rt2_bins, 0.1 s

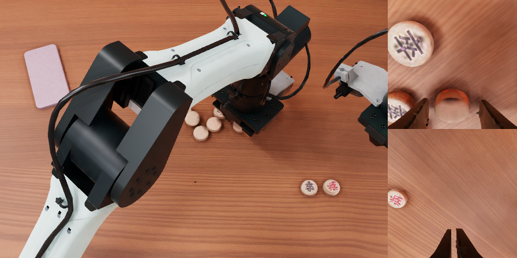R 287 -260 85, -1 0 -100, 67 -74 -1, 6. L 346 -58 16, 1 1 -100, -70 -72 -1, 39. Camera -7 20 707, 44 1 -90, 1 -100 0

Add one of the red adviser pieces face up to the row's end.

0 128 128 128 128 128 128 239 128 128 128 128 128 128 148
